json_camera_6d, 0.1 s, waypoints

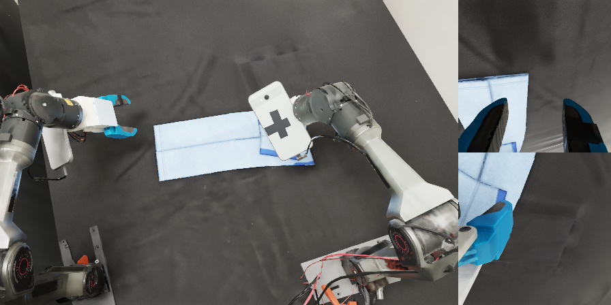R 115 -75 948, -28 2 96, -44 -89 -11, 55. L -246 -85 906, 30 -1 95, -24 -97 6, 56. Camera 952, -1 -33 -94
{"right": {"position": [0.115, -0.075, 0.948], "rotation": [-0.854, 0.453, -0.257, -0.440, -0.891, -0.111], "gripper": 0.055}, "left": {"position": [-0.246, -0.085, 0.906], "rotation": [-0.925, 0.245, 0.290, -0.237, -0.969, 0.064], "gripper": 0.056}}

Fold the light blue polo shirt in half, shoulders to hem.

{"right": {"position": [0.159, -0.084, 0.953], "rotation": [-0.778, 0.619, -0.111, -0.606, -0.785, -0.130], "gripper": 0.051}, "left": {"position": [-0.304, -0.114, 0.909], "rotation": [-0.953, 0.241, 0.185, -0.257, -0.964, -0.067], "gripper": 0.057}}
